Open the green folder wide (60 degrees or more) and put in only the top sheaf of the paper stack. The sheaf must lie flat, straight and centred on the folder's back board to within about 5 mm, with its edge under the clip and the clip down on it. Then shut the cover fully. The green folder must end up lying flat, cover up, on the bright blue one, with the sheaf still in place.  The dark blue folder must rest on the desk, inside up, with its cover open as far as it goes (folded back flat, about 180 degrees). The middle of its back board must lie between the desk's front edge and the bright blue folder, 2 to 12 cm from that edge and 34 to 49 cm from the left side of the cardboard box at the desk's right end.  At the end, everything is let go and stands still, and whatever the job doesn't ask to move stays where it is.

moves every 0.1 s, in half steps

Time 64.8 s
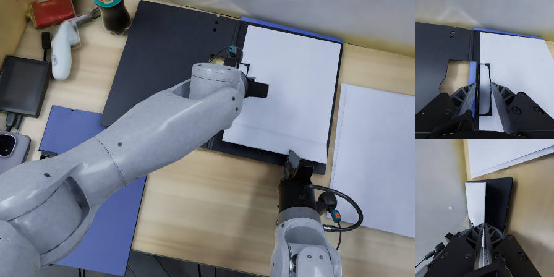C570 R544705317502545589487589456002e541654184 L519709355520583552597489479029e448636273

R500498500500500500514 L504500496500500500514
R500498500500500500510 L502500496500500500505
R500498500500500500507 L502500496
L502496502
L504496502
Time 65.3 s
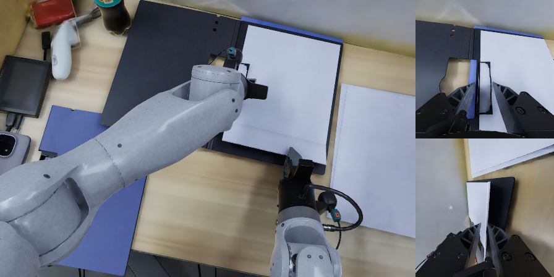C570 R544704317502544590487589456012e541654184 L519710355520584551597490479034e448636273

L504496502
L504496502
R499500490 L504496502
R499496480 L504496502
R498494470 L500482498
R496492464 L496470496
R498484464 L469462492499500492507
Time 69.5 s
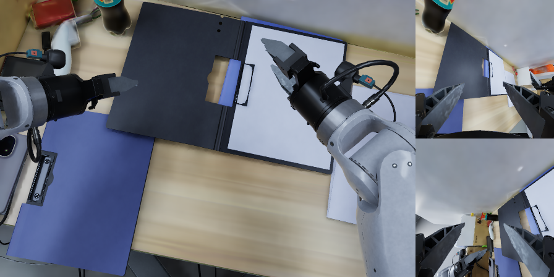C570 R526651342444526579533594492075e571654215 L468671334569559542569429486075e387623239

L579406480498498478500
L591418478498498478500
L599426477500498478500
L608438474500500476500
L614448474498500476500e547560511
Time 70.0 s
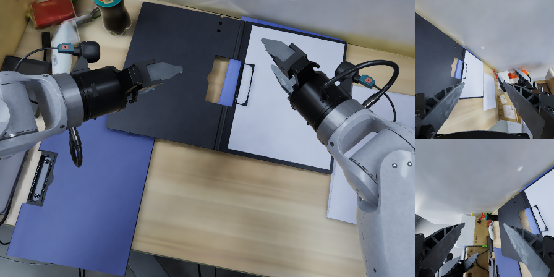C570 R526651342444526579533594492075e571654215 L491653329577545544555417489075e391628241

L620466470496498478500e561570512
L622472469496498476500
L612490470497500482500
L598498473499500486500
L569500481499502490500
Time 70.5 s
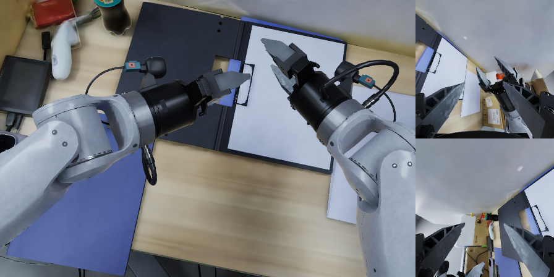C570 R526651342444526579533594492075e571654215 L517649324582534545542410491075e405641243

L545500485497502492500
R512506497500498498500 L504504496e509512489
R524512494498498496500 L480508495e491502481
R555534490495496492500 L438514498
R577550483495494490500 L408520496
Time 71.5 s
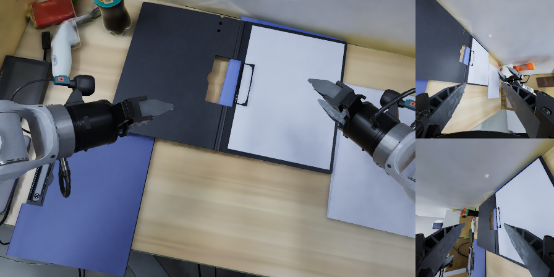C570 R552677336440538570545589490075e585646213 L482664317574556536562422493067e387625232

R555604490491494485500 L374568477487512549494
R538588493493496490500 L372568475487512549491
R528574496495496492500 L372566477487512549493
R518560499496496494500 L374570475487512549491
R514552501496498494500 L376568477487512547494
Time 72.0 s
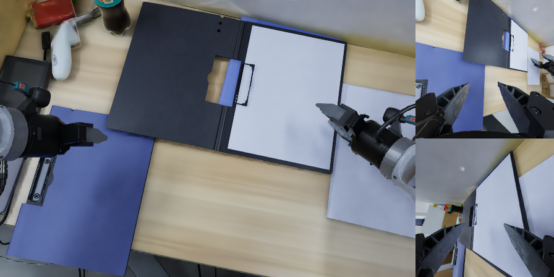C570 R560697334440547565553584488075e589643217 L450682310546586521589455491053e380612232

R518536501e511488517 L376568475487512547491
R522526496e515484513 L376566475487510547494
R532516496500500496500 L382566472487510547491e499490510
R530510496 L388568474487512547493e501492518
R516502499 L427570483492508529500
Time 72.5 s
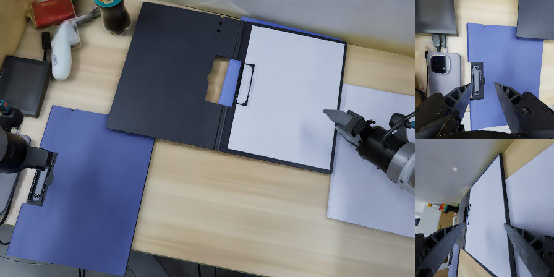C570 R565702333441548565554584488075e591641220 L421699304509599509598493484040e380609234

R506502500 L465570492497502510500
L491556493
L499542492
Re508492503 L502522496e501498510
Re508492503 L502510496e499490510
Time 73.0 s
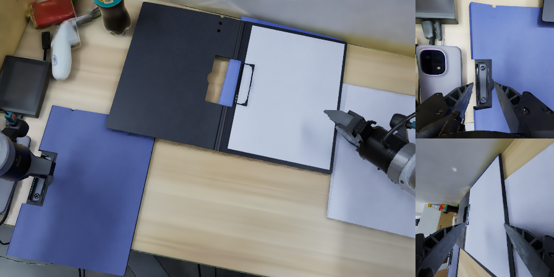C570 R565702333441548565554583488075e592641220 L419709303506599508599495484040e381613235

hold
hold
hold
hold
hold
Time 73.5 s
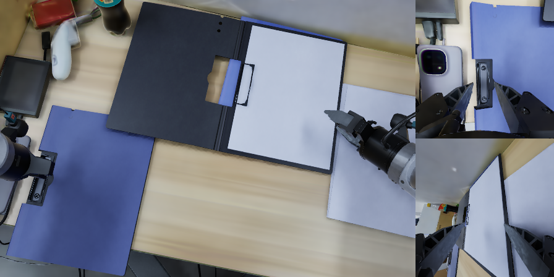C570 R565702333441548565554583488075e592640220 L418709304506600508599495484040e381612236

hold
hold
R500486500 L500488502
R500474500 L500476504
R500452498 L507458514502500498500
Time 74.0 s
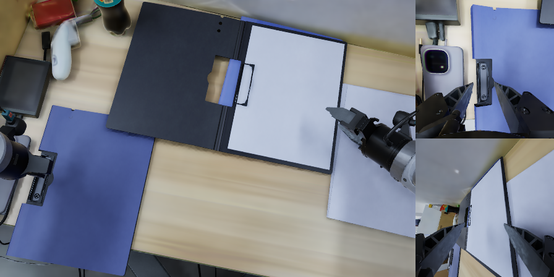C570 R565698333441548565554583487075e593639219 L419706304507600507599494485040e381611236

R500440498 L513446521504500496500
R490432501 L540458549510496477509
R480432503500500502500 L563474574517494461509e505500516
R459432509505502508500e511488489 L572486583521490456514e509514519
R445434514507504510500e505496492 L570488583521490456509
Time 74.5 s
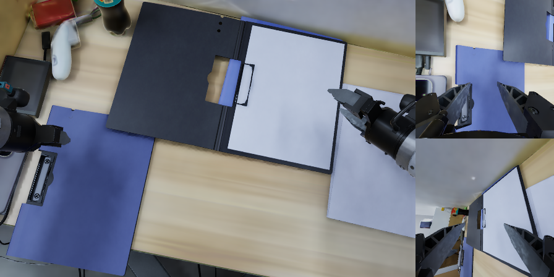C570 R560681336441545567551585487075e596637216 L432698319533592520594469487054e382612239

R437438514507504510500 L576490581519490455513
R433434519507504512500 L576490583519490455509
R431434519507506512500 L578490583521490454514
R431432521509506511500 L578490583519490455510
R429430521509504513500 L556506556512494469507
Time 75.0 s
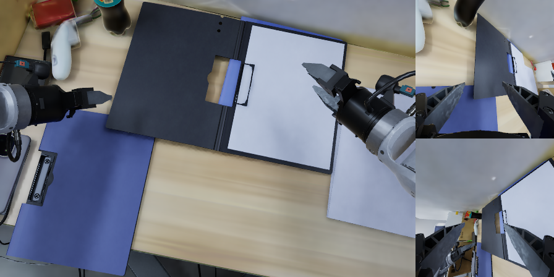C570 R545666340442536573542590489075e593640216 L451695339563567538576437486073e389623244

R429430521507506514500 L539522535507496483500
R433434521507506512500 L521538513504498494500
R437438516509504511500 L516544501
R455456513507502510500 L508540495
R468470508504500506500 L508532495
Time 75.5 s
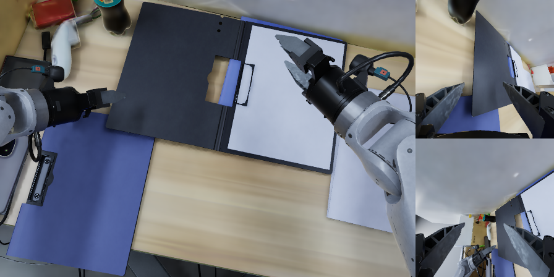C570 R532653345443527577534594492075e588644219 L455703342566563541573433485074e395629247

R486486503 L512518497
R494492500 L518506495
L522500494
L526500494
L524500496
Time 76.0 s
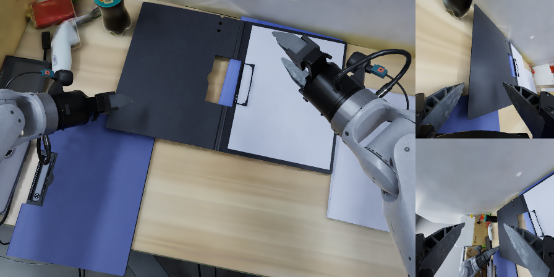C570 R531652345442526577534594493075e587645220 L459705341566564541573434485074e396631247

L522498494
L514498497
L508498499
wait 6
L502500498
L504500498
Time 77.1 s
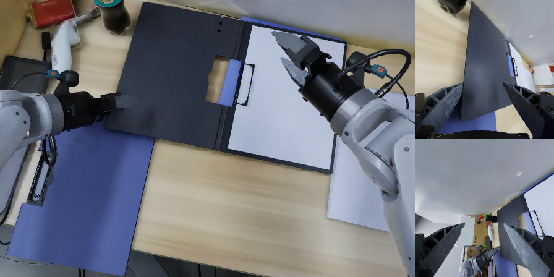C570 R531651345442526577534594493075e587645220 L461705340566563541573433485074e396631247

L504488498
L504478500500500496500
L502464500
L502460500500500496500
L506448500500498494500
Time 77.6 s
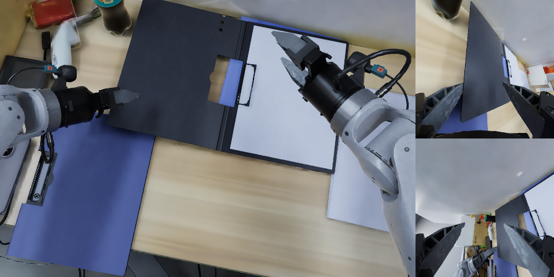C570 R531651345442526577534594493075e587645220 L463697340568561541571431486074e394629246

L508442497499498492500
L516426495501500492500
L522418494501498492500
L534408492501498488500
L541406489499500488500e491494487
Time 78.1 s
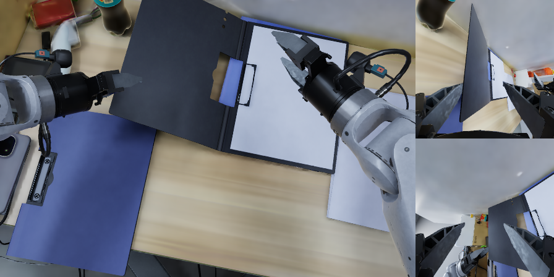C570 R531651345442526577534594493075e587645220 L469678339572556542565425488074e390625243

L551408488501500488500e497502490
L561408490501498486500
L571420485501498486500
L577424483501498486500
L587432480501498484500
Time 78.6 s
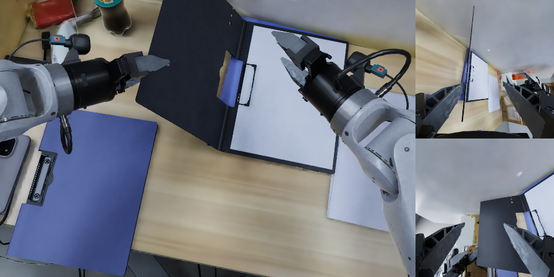C570 R531651345442526577534594493075e587645220 L485658336577547544556418490074e392627243

L593438482501500484500
L599450479499500484500
L601460477499498486500e551552514
L606476473499498486500e561558512
L608482474499500484500
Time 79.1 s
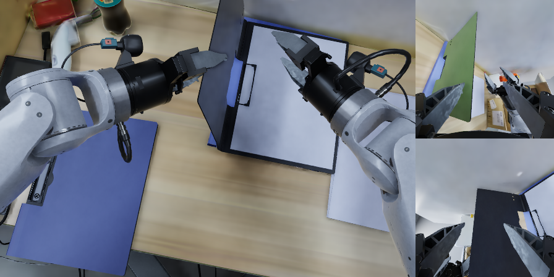C570 R531651345442526577534594493075e587645220 L509648331581537546546412491074e402637247

L601496475499500488500
L593502478499500490500
L567504481497500492500
L541504489
R512508497 L504506498
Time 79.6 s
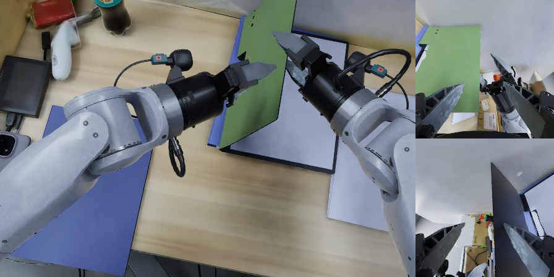C570 R531651345442526577533594494075e587644219 L525648327583532546540409492074e411643248

R524514494498498498500 L482508497e493504484
R553538488493496492500 L442514498e466494466
R577552485493494488500 L416518496
R595576483493494486500 L387534494499500508500
R597590483493494486500 L377544486497502514500
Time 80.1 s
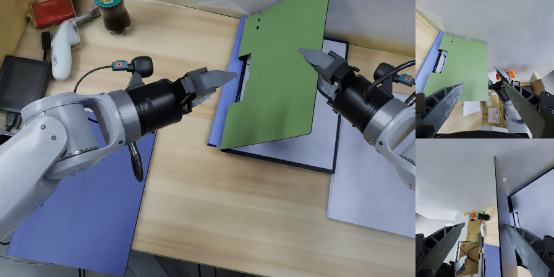C570 R545662342440532573540591493075e592640217 L508652325583534545542409492074e401639241

R589602484489494487500 L372554481494506528494
R577608485489494487500 L376564475489510541494
R561604488491494487500 L378562472489510545491e447438482
R551602490491494489500 L380560472491510545494e457442481
R536588496493494490500 L382562470491510543492
